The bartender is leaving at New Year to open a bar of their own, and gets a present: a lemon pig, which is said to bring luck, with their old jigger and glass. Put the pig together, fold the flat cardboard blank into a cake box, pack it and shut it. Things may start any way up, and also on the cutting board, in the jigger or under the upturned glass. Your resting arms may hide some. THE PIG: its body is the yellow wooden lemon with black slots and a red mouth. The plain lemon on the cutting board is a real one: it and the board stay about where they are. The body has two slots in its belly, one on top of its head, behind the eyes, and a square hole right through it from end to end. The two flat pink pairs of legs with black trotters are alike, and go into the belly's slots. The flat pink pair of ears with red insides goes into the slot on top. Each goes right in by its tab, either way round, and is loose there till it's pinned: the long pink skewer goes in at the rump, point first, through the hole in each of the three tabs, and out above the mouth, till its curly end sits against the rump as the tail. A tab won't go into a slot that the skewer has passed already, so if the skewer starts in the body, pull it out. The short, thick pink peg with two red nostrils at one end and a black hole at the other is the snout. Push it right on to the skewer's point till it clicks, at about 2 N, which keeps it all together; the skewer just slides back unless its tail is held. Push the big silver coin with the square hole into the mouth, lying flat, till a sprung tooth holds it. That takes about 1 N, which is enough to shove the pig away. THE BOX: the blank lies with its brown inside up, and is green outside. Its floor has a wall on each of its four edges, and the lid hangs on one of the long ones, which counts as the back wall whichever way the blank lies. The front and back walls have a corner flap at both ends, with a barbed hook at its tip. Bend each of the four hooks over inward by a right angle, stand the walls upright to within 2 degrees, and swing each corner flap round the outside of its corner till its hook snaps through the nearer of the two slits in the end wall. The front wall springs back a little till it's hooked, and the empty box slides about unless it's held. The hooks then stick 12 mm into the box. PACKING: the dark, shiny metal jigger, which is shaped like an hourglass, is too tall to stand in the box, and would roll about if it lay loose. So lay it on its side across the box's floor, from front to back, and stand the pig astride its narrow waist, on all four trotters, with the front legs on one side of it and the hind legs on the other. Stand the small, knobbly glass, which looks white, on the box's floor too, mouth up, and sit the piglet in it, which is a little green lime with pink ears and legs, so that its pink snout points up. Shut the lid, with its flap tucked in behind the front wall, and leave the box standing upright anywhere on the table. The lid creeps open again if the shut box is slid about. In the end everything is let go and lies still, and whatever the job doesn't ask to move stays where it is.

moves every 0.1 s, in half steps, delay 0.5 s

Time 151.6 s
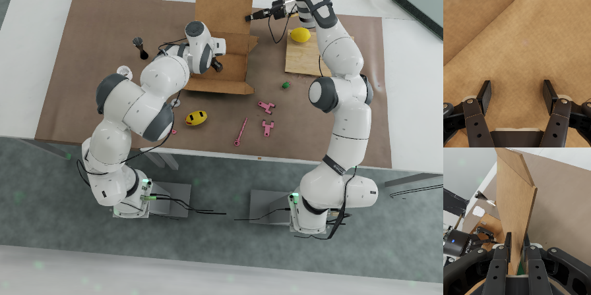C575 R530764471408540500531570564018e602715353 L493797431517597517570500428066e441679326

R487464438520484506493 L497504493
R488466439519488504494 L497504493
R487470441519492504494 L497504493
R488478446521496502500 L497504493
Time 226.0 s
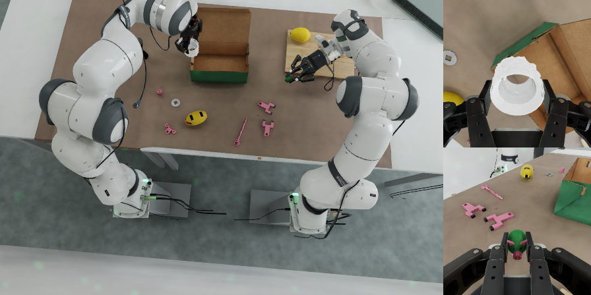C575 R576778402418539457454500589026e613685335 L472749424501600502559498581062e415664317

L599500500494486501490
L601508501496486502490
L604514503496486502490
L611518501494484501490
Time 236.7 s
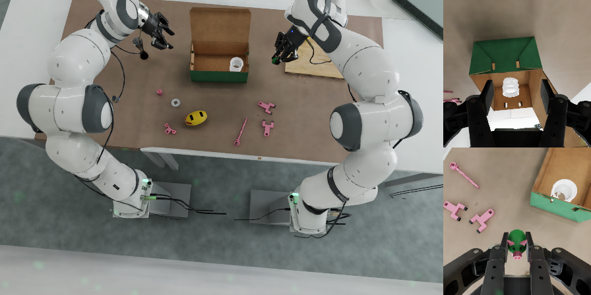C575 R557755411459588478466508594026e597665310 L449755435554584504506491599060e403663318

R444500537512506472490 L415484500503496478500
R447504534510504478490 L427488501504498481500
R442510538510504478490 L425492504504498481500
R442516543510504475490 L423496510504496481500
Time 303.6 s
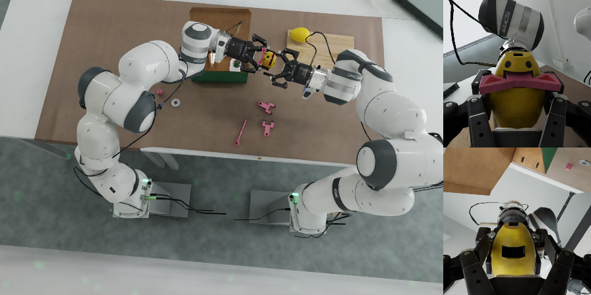C575 R543735398407501536468538413077e608658282 L550728393592500461463534413059e430674329

R572502469511486495500
R559506470521474487500
R549516478527464482491
R544524489529458476491
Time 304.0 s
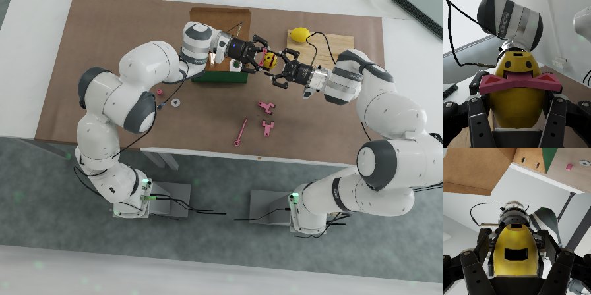C575 R545735398407501536467538414077e608658281 L550728392592500461463534414059e430674329

R542534499528456473491
R542546507526454472500
R538556509526454472500
R534562506526454472500
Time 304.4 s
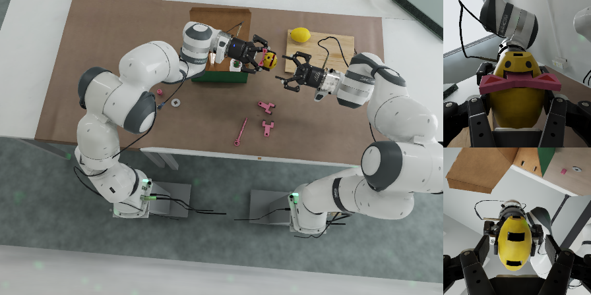C575 R555735393405502532472545415076e610658279 L550728392592500461463534414059e430674329

R532566503526454472500
R530566499525452471500
R529564496525452471500
R528564495525452471500
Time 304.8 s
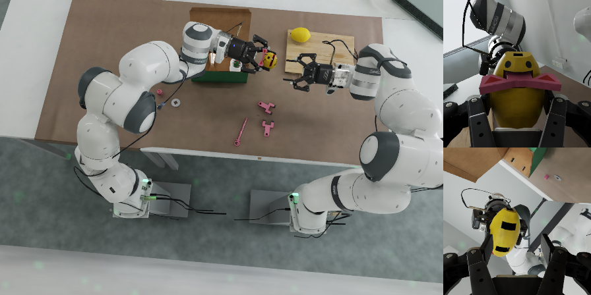C575 R561736389402509516493561421067e609659284 L550728392592500461463534414059e430674329

R526564494525454471500
R521566490525454471500
R515568489525452471500
R513568487525452471500
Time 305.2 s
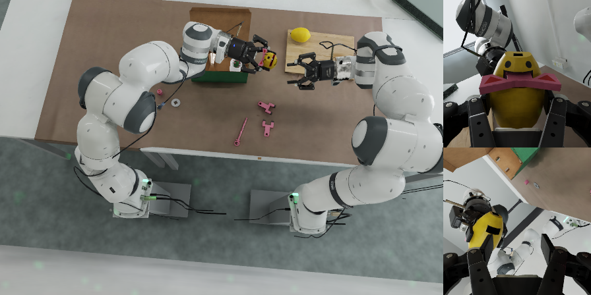C575 R564742388402521499517573433067e607660293 L550728392592500461463534414059e430674329

R511572491526454469500
R512574493527454468500
R512574493527454468500
R510574492527456468500
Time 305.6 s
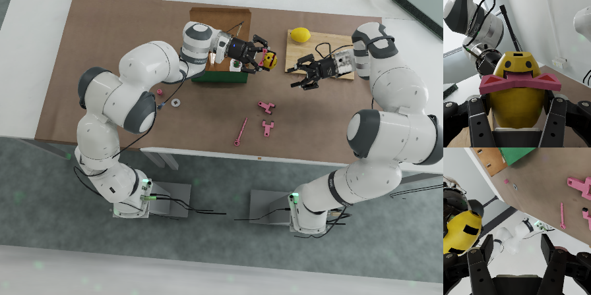C575 R568749386408535485538579452067e605661298 L550728392592500460463534414059e430674329

R510572492527456468500
R511568491527456468500
R509564487527456468500
R508560484528458470500
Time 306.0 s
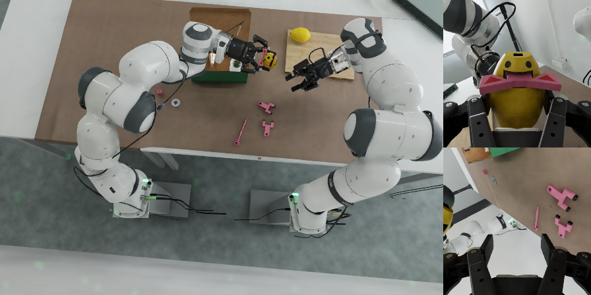C575 R569756383417550474555579475067e604662300 L550728392592500460463534414059e430674329

R506558480528458470500
R505556475529458471500
R502554472529458471500
R499550473529460471500
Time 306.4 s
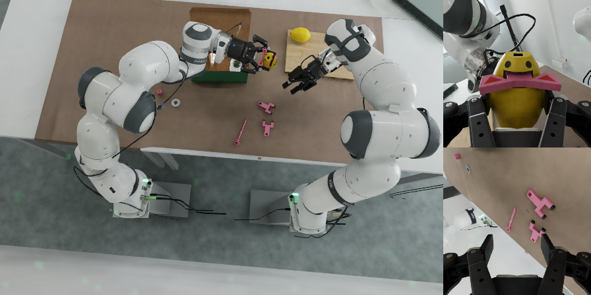C575 R569765382431565468569572500067e602662300 L550728392592500461463534414059e430674329

R496548473529460471500
R495548475529460471500
R493546476529458471500
R490544476531458473500
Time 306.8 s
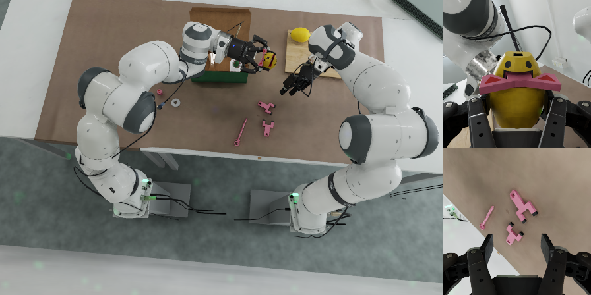C575 R569773381448579467575561526067e600661298 L550728392592500461463534414059e430674329

R483542479531458473500
R479540481531458473500
R474536482528460473500
R470534484528460473500
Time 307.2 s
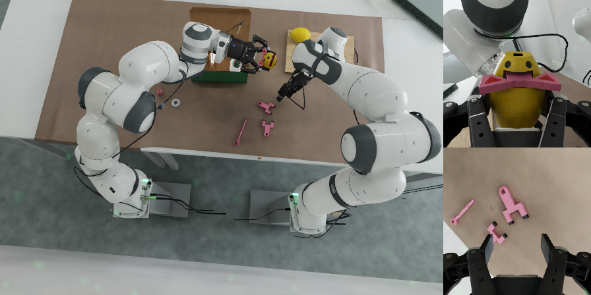C575 R568779378465590473575544549067e600660293 L550728392592500461463534414059e430674329

R467534487529462471500
R469532489528466473500
R478524490521476480500
R488514492512486486500
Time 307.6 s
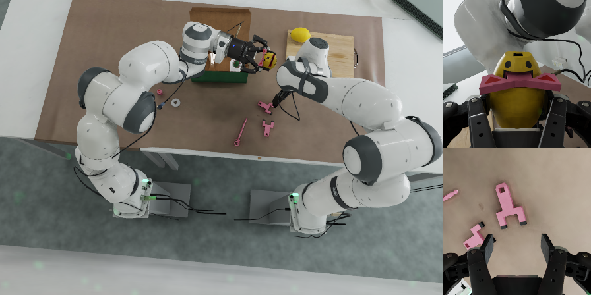C575 R564785377482597483566525570067e600659289 L550728392592500461463534414059e430674329

R495504494506494492500 L504504501
R502500497502498494500 L504504501
R507502497 L504504501
R507504497 L504504501
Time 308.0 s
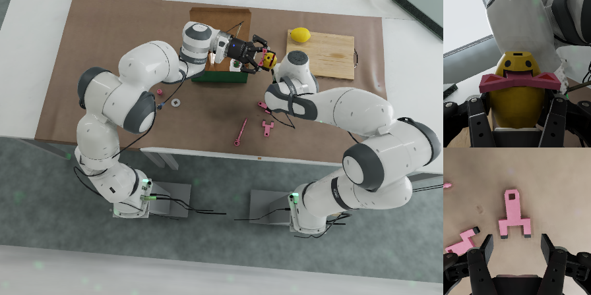C575 R559790376496600497553505585067e599658286 L550728392592500460463534414060e430674329

R505504496 L504504501
R502504497 L504504501
L503504502
R501512498498502499494 L503504502
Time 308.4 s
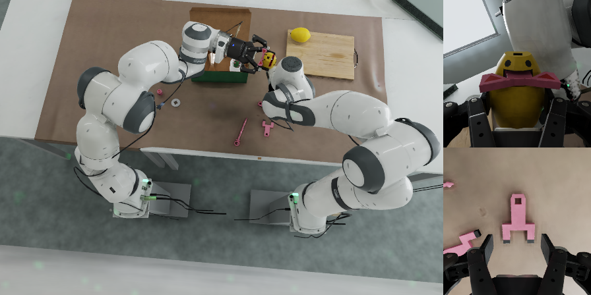C575 R557791375498600500548501587067e598658286 L550728392592500460463534414059e430674329

R500520500498500499494 L503502502
R502524501498500499495
R499528504
R499526509
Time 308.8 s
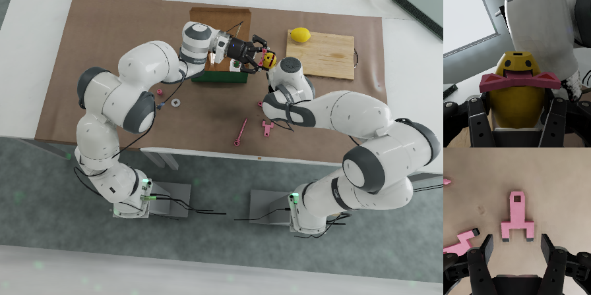C575 R558791375500600501549499587067e599658285 L550728392592500460463534414059e430674329

R498530511
R497532512
R497534512
R497530512
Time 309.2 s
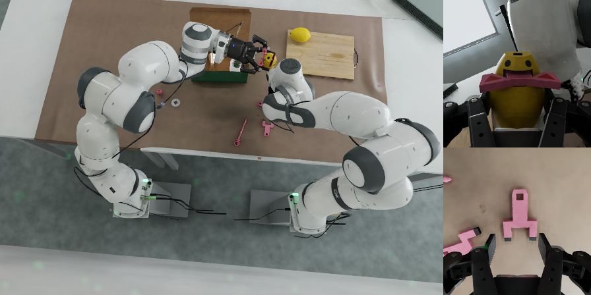C575 R558792374500600500549500587061e598658286 L550728392592500461463534414059e430674329

R497524512
R497520512
R497516512
R496514509
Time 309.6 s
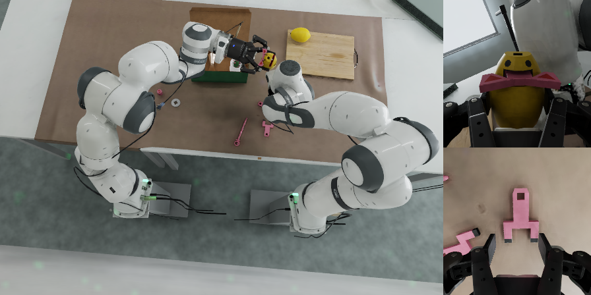C575 R559794373500600500549500587061e598659286 L550728392592500460463534414059e430674329

R497510508
R497504508
R497498508
R497496508
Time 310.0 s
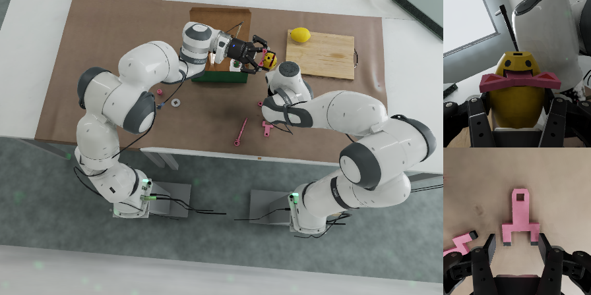C575 R559796374500600500549500587061e597659288 L550728392592500460463534414059e430674329

R498496503
hold
hold
R501500496
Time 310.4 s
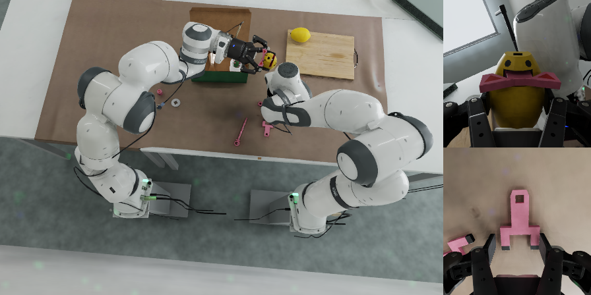C575 R558798374501600500549499587061e596659290 L550728392592500460463534414059e430674329

R501500496
R501498496
hold
hold
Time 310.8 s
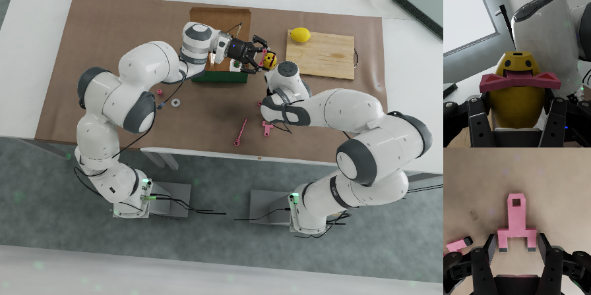C575 R558797375501600501549499587061e596659290 L550728392592500460463534414059e430674329

hold
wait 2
R500498500500500500460
R500498500500500500460
R500498500500500500460
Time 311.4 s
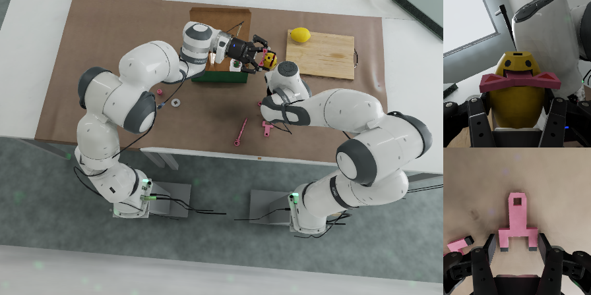C575 R558798375501600500549500587061e596659290 L550728392592500460463534414059e430674329

R501500498500500500460
R501500498500500500460
R500500500502500501460
hold
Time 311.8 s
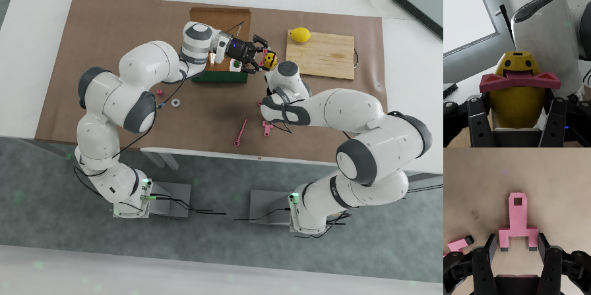C575 R558797375501600500549500587054e596659290 L550728392592500460463534414059e430674329

hold
hold
hold
R500470500
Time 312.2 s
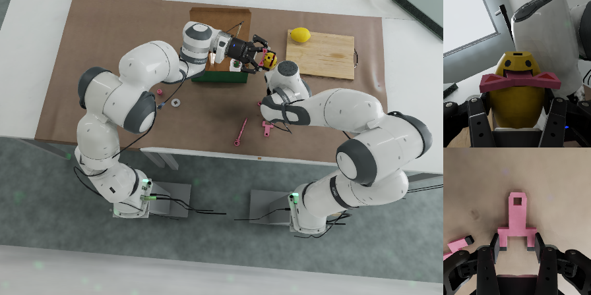C575 R558797375500600500549500587050e596659290 L550728392592500460463534414059e430674329

R500440500
R501440498
R502450497
R503470495
R505486493
R506494495
R506496495
R505494496
R505494496
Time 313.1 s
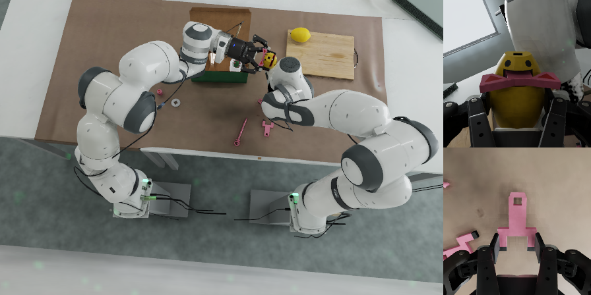C575 R557791376499600501549500587050e598659286 L550728392592500460463534414059e430674329

R504494498
R503496499
hold
hold
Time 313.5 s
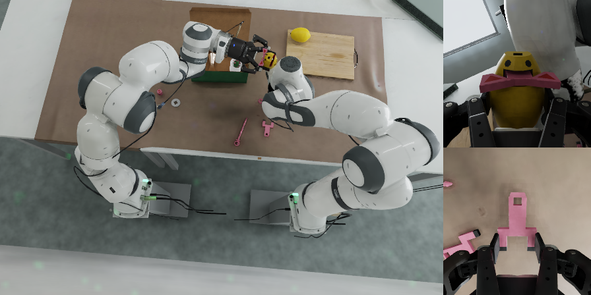C575 R558790375499600500549500587050e598658286 L550728392592500460463534414059e430674329

hold
R531498490504500498490
R558496479507498497490
R566496475507498497490
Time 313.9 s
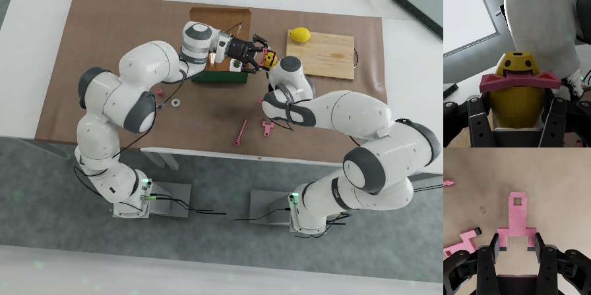C575 R558790375500600500549500587050e599658285 L550728393592500461463534414059e430674329

R574468480512496496490
R576440491521492495490
R562402516526490494490
R546374532529490493490
